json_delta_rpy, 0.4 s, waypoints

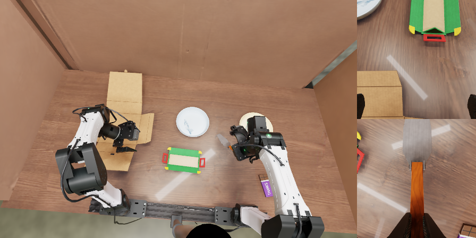R 256 -229 168, 14 7 -99, 43 -90 0, 11. L 276 228 141, 0 -68 -73, -100 1 0, 90. Camera 17 28 932, 44 2 -90, 8 -100 2

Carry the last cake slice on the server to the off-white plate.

{"right": {"position": {"x": -6.7, "y": 52.9, "z": 2.4}, "rotation": {"roll": 0.2, "pitch": -0.2, "yaw": 22.3}, "grip": 0.00}, "left": {"position": {"x": -0.1, "y": 0.0, "z": 0.0}, "rotation": {"roll": 0.0, "pitch": 0.0, "yaw": 0.1}, "grip": 0.98}}
